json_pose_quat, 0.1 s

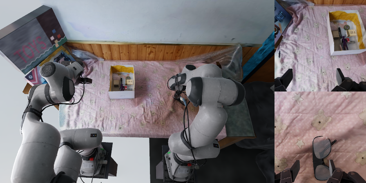R 487 -348 84, -1 0 -100, 76 -65 0, 64. L 351 356 398, 47 -3 -88, 0 -100 4, 89. Camera -194 -16 1157, 55 2 -84, 5 -100 1
{"right": {"position": [0.487, -0.348, 0.084], "rotation": [0.000, 0.907, 0.421, -0.004], "gripper": 0.064}, "left": {"position": [0.351, 0.356, 0.398], "rotation": [0.018, 0.970, 0.006, 0.243], "gripper": 0.089}}

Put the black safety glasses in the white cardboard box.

{"right": {"position": [0.486, -0.355, 0.082], "rotation": [0.001, 0.905, 0.425, -0.003]}}
